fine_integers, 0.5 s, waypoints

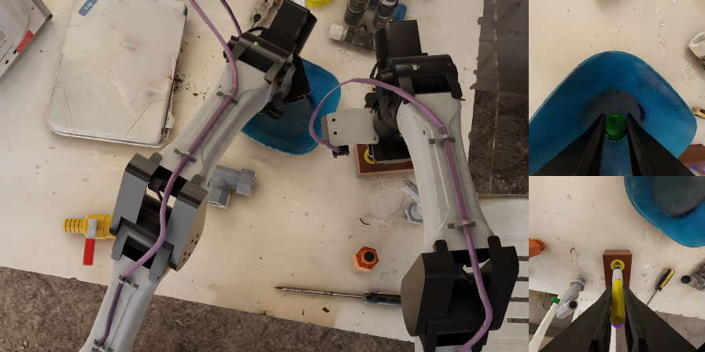R 439 -122 105, 0 -2 -100, 97 26 0, 13. L 521 52 41, 24 -9 -97, 42 -89 18, 25. Camera 142 12 990, 23 4 -97, 17 -99 0
43907,-12165,10481,19080,24819,-224,1276,52060,5158,4133,29053,6737,3195,2539

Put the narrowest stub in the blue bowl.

43959,-12194,10876,19033,24757,-131,0,51578,5108,2755,29152,6745,3002,1440
